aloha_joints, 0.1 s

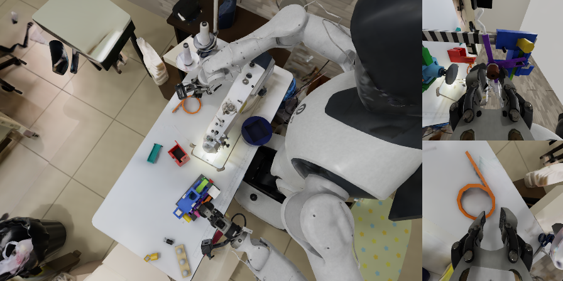R joints -4 -72 -23 -63 -11 5 38, 567 -64 67, 41 21 -88, 75 -63 20, 31. L joints -19 50 74 -119 -43 -48 -4, 230 378 233, 99 -13 0, 1 9 100, 25. Camera 237 308 1017, 12 -21 -97, -87 -50 0
[-0.334, 0.873, 1.298, -2.078, -0.744, -0.842, -0.069, 0.21, -0.070, -1.264, -0.400, -1.097, -0.189, 0.083, 0.660, 0.26]

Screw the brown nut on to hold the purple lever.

[-0.358, 0.960, 1.266, -2.084, -0.591, -0.788, -0.028, 0.00, -0.070, -1.264, -0.400, -1.097, -0.189, 0.083, 0.660, 0.27]
